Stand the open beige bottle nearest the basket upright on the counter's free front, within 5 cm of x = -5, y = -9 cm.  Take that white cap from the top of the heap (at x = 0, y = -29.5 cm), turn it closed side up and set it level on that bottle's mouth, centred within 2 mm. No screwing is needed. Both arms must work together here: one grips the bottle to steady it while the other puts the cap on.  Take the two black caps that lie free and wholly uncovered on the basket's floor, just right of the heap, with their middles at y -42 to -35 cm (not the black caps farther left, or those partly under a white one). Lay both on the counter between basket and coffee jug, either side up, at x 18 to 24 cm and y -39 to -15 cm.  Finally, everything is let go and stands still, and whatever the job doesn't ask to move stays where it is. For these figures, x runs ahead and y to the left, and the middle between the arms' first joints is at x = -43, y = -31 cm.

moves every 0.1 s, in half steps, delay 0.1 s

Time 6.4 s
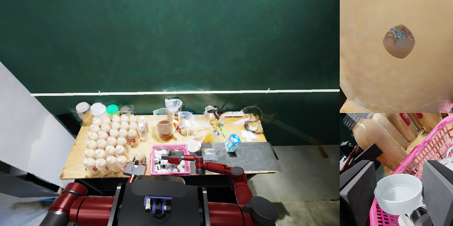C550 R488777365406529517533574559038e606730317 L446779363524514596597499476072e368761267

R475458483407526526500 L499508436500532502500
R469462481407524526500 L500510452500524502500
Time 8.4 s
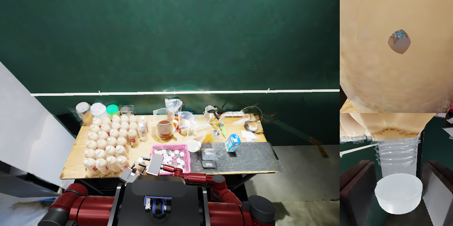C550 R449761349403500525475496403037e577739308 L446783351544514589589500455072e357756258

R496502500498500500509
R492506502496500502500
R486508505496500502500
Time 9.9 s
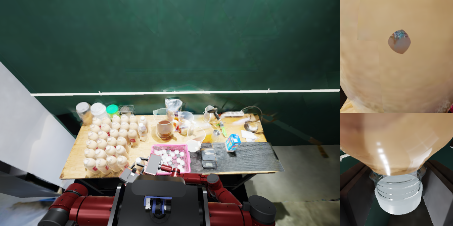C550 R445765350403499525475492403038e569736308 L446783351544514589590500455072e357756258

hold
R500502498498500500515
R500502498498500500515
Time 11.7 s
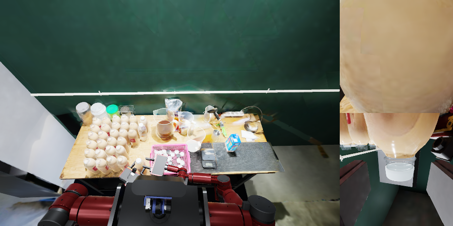C550 R459766349404511524477507403049e586743306 L446782351544514589589500455078e357756257

R601512558555500433500 L498448500
R599512558559500431500 L500438502504500496500
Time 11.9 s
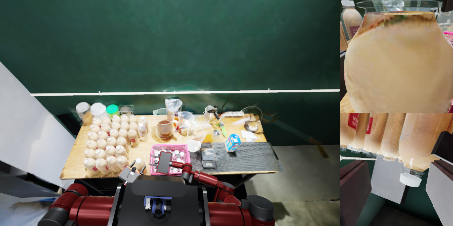C550 R469768355409530527483532407048e591748299 L446777351544514588589501455078e357756256

R597512558561496427500 L502432504506500494500
R595522554555492423500 L504428504510500496500
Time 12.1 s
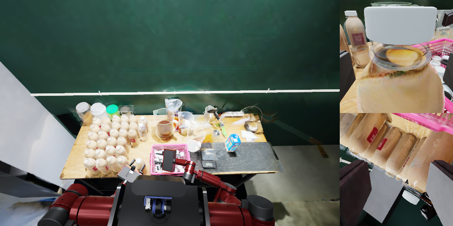C550 R480770361419547535496555417048e594748300 L446770351545512589589500455078e357756254

R590526552551490422500 L504422506514500493500
R586532550544488418500e490462544 L515426513510502490500
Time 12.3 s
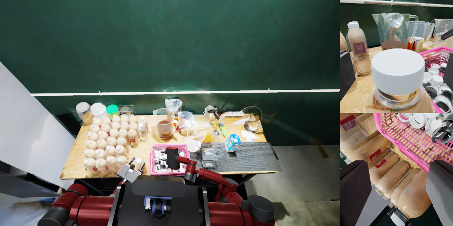C550 R490773366434561544517569429048e596744305 L447762351545507589589500455078e358756253

R584538546538486414500e470464539 L525432521504506490500
R574546541528486413500 L560450543485514485500
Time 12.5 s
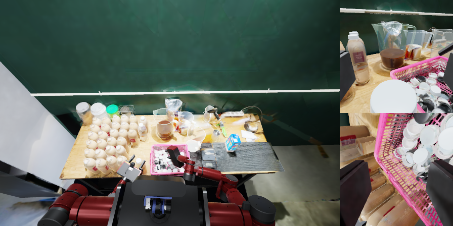C550 R501778371454572552543569442048e594739310 L449755353546504589589499454078e360757255

R572552539522488409500 L591468564471522479500
R568554539520486407500 L598468576463524476500
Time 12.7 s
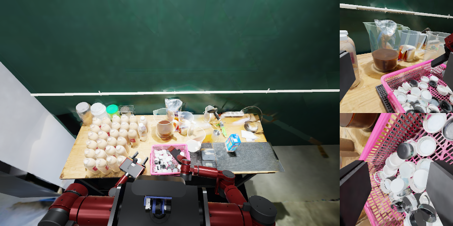C550 R509784376478579557567555450048e589735314 L456752358552509585585489449078e365760262

R566556537518486405500e393486489 L596470580457524478500
R551542530513490425500e407502470 L592474584449524476495e532464683
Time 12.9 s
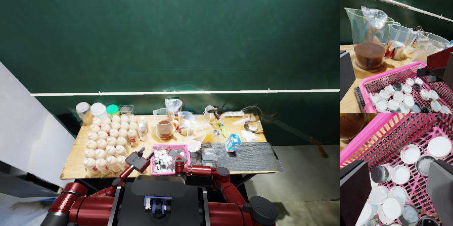C550 R518790380504578562585530457048e580731316 L466750366560518578579472445078e369760279

R531534513508494448500 L586480590443524477495e532440673
R514516507505496474500 L564478577453518480490
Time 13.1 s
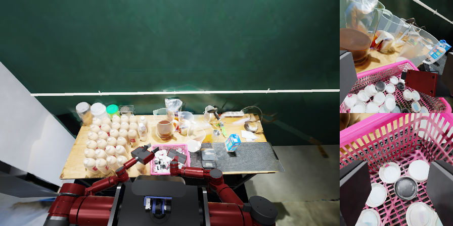C550 R523794383521573565591510460048e571732313 L476750374569528566570453446075e371756297

L543478562467512485490
L521490531484506495490
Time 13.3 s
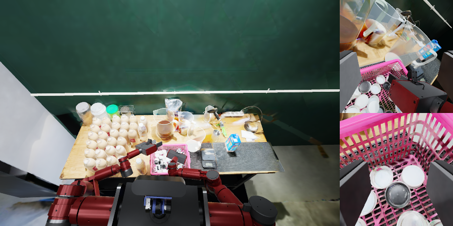C550 R524796383525570566592504461048e567731311 L483748382575533557563440451066e373749310

L503490512498500500492e510500506
Le510510490
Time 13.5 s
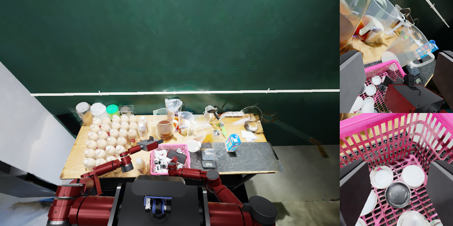C550 R524796383525570566592504461048e567731311 L484747384576535554562437453059e374746315

hold
hold
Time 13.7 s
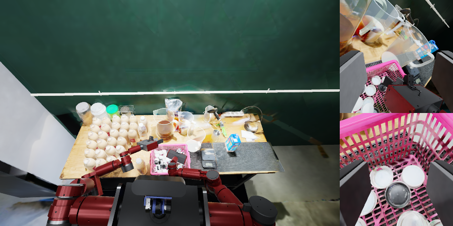C550 R524796383525570566592504461048e567731311 L484747384576535554562437453057e375747314

hold
R500508500500498498500
R498516498502494496500
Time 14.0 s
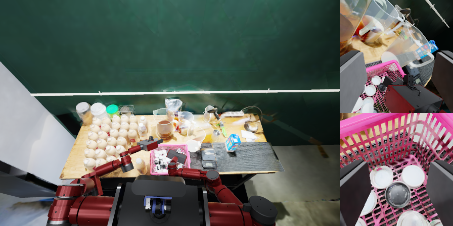C550 R524796383525570567592503462048e567732311 L484747384576535554562437453057e375747314

R498526496504492494500
R500536496504490494500
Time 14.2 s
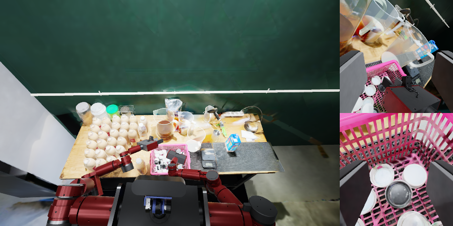C550 R523798383524569568593502465048e567732310 L484747384576535554562437453057e375747314

R500538494504490494500
R500538496504492494500
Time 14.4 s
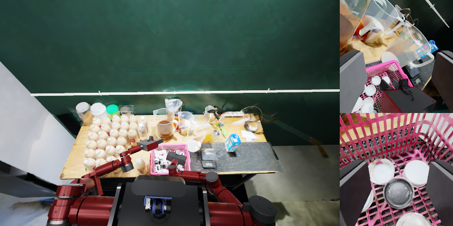C550 R523802383523568570595501469048e566734309 L484747384576535554562437453057e375747314

R500528496
R500520498
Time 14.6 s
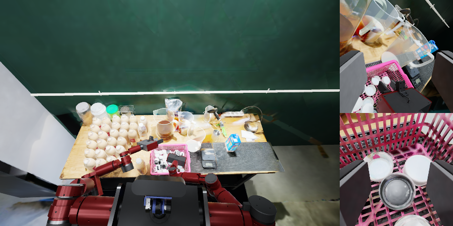C550 R523805383522566571596499471048e566735307 L484747384576535554562437453057e375747314

R500518500
R500518498
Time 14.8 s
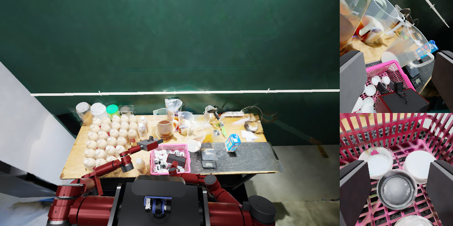C550 R523807383522566571596499471048e565736306 L484747384576535554562437453057e375747314

R500514498
R500510498
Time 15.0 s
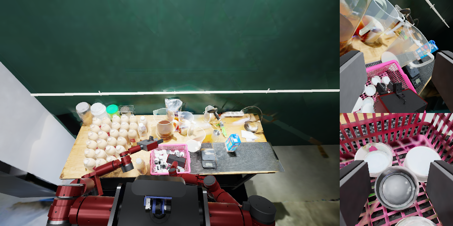C550 R523809383522566571596499471048e564736305 L484747384576535554562437453057e375747314

R500504500500500500495
R500502500500500500495
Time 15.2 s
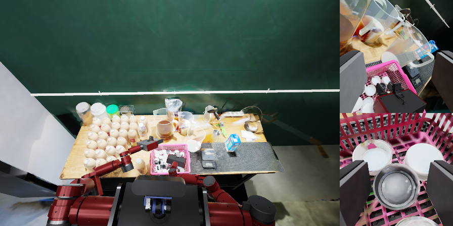C550 R523810382522566571596499471046e563736304 L484747384576535554562437453057e375747314

R500500500500500500494
R500500500500500500494
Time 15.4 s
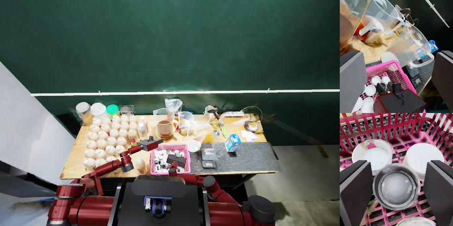C550 R523810382522566572596499471041e563736304 L484747384576535554562437453057e375747314

R500500500500500500494
R500500500500500500494
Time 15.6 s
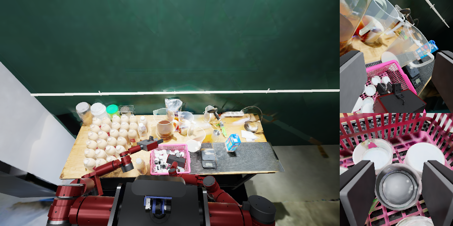C550 R523810382522566572596499471037e563736304 L484747384576535554562437453057e375747314

R500500500500500500494
R500500500500500500495
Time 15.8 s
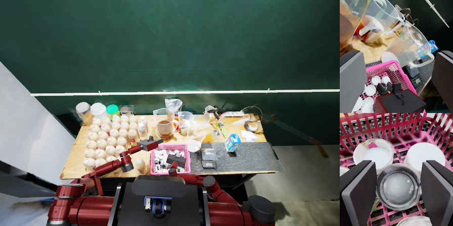C550 R523810382522566572596499471036e563736304 L484747384576535554562437453057e375747314

R500500500500500500495
R502500500500500500507
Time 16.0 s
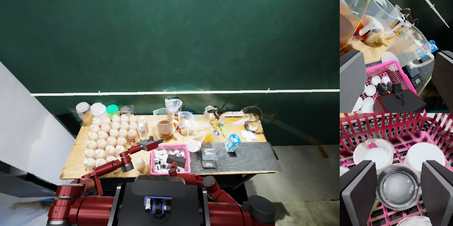C550 R523810382522566572596499471036e563736304 L484747384576535554562437453057e375747314

hold
hold
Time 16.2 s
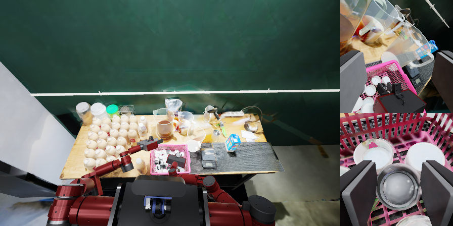C550 R523810382522566572596499471036e563736304 L484747384576535554562437453057e375747314

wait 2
R500494500
R500488500
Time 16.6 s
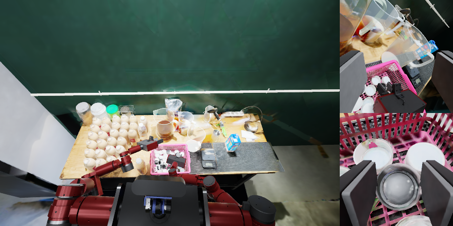C550 R523810382522566572596499471036e563736305 L484747384576535554562437453057e375747314

R500466500
R500448500
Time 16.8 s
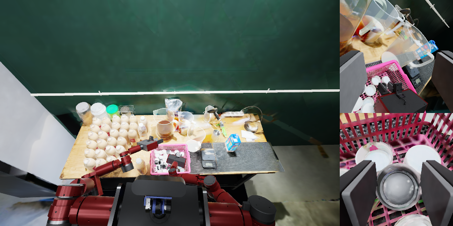C550 R523808382522566572596499471036e565736306 L484747384576535554562437453057e375747314

R492434502502488510500
R486426503505478520500
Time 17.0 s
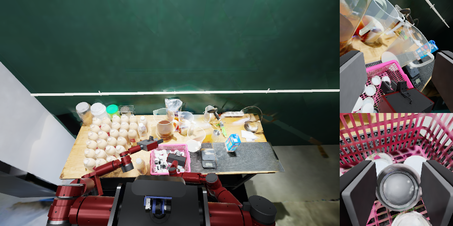C550 R522801382520566572596500473036e569735309 L484747384576535554562437453057e375747314

R480430503510458538500
R472438501514440551500e678520498
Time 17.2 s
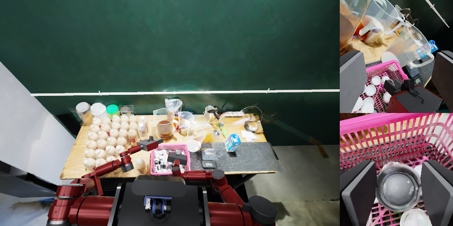C550 R519793382503565576598512486036e581734313 L484747384576535554562437453057e375747314

R482440501515438555500e677520472
R486448499514440553500
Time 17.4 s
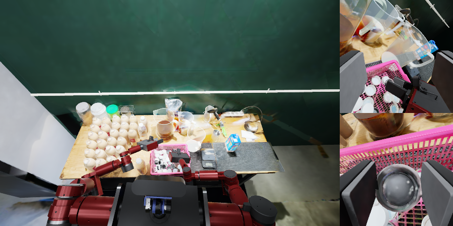C550 R513785382470558576594532512036e599736313 L484747384576535554562437453057e375747314

R484448501511444556500
R486454503506454552500
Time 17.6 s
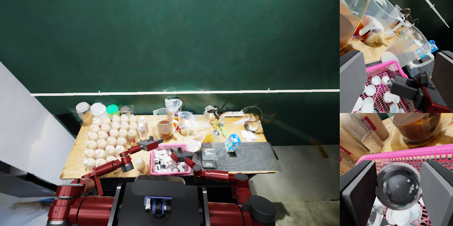C550 R509778381441544568578551536036e612738307 L484747384576535554562437453057e375747314

R498478504501476530500
R492488496488480537500
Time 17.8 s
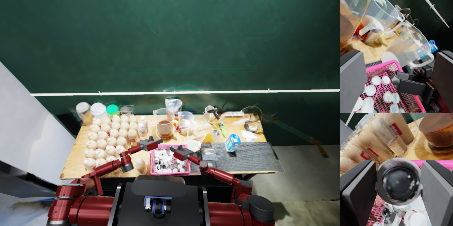C550 R508774381425532558563561548036e615744299 L484747384576535554562437453057e375747314

R474460497482470553500
R472462503467476558500
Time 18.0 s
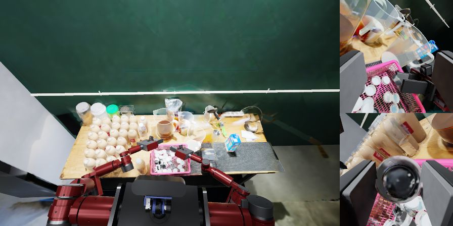C550 R507771381415522549548572550036e610748295 L484747384576535554562437453057e375747314

R470462505458480554500
R472466507444486549500
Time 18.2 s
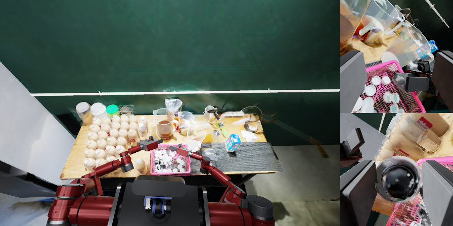C550 R504767381408509539526587542036e604749296 L484747384576535554562437453057e375747314

R474472507430490545500
R476478507420494542500
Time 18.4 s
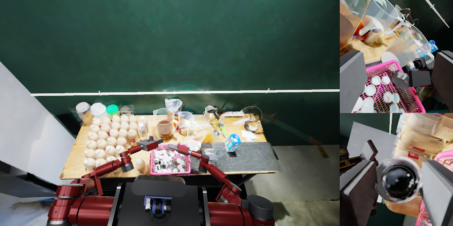C550 R501764381406500533507598520036e599748299 L484747384576535554562437453057e375747314

R476484509412498538500
R476486507408500538500
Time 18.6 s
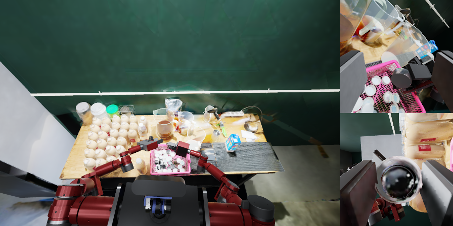C550 R499762382406496532491599487036e597747301 L484747384576535554562437453057e375747314

R476486507406502538500
R478484507406502538500
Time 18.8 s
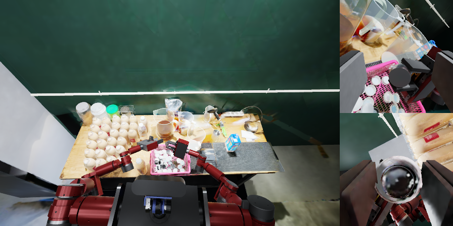C550 R497760384406494535477585453036e596746302 L484747384576535554562437453057e375747314

R478484505406500538500
R482490503429500529500
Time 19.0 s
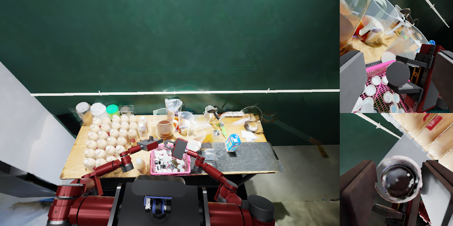C550 R494759384408494538466558426036e595746302 L484747384576535554562437453057e375747314

R488492503449500520500
R494496500472500511500
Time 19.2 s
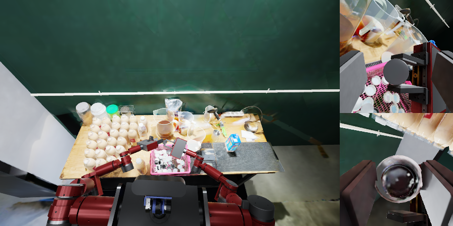C550 R493758385408494540461534414036e595746302 L484747384576535554562437453057e375747314

hold
hold
